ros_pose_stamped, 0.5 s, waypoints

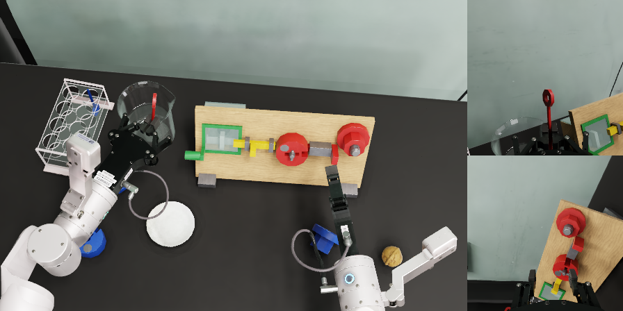R 573 -139 163, 96 21 -17, -11 -27 -96, 46. L 648 166 157, 92 -40 0, -39 -92 3, 4. Camera 192 -28 1007, 44 6 -90, 13 -99 0
right_pose: {position: {x: 0.5735, y: -0.1389, z: 0.1626}, orientation: {x: -0.648, y: 0.405, z: -0.464, w: 0.448}}
right_gripper: {position: 0.0456}
left_pose: {position: {x: 0.6480, y: 0.1664, z: 0.1565}, orientation: {x: 0.695, y: -0.132, z: 0.690, w: 0.153}}
left_gripper: {position: 0.0040}

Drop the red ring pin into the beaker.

right_pose: {position: {x: 0.6125, y: -0.1748, z: 0.1498}, orientation: {x: -0.492, y: 0.685, z: -0.296, w: 0.449}}
right_gripper: {position: 0.0463}
left_pose: {position: {x: 0.6944, y: 0.1956, z: 0.1455}, orientation: {x: 0.700, y: -0.110, z: 0.697, w: 0.109}}
left_gripper: {position: 0.0000}
